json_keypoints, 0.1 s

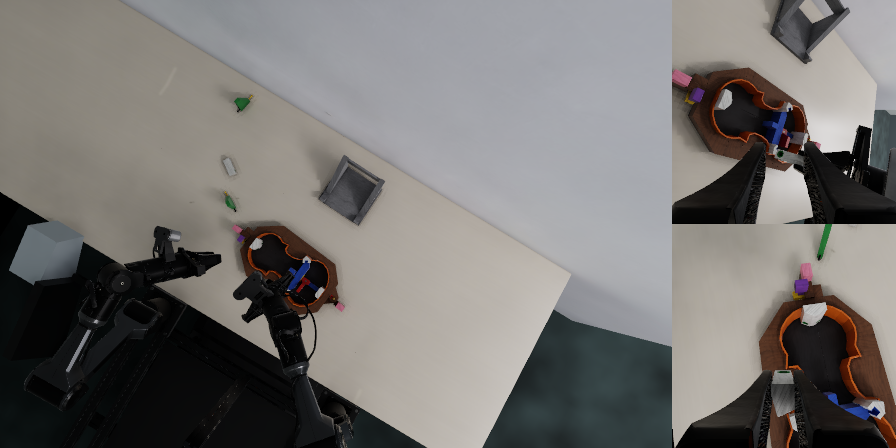R 240 59 179, 13 52 -85, 96 -27 -2, 15. L 246 189 261, 54 -51 -67, 21 -69 69, 29. Camera 399 -84 1314, 7 5 -100, 50 -86 -1
{"right": {"points": [224.7, -2.9, 280.3, 223.6, 63.8, 179.1, 257.2, 54.4, 178.5]}, "left": {"points": [181.9, 250.0, 341.7, 251.4, 171.7, 278.3, 241.3, 205.5, 244.3]}}

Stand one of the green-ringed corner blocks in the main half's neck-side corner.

{"right": {"points": [238.5, 28.4, 255.1, 248.3, 80.8, 147.2, 266.4, 72.3, 146.5]}, "left": {"points": [178.2, 264.4, 345.7, 249.3, 192.3, 276.7, 246.0, 233.1, 248.5]}}
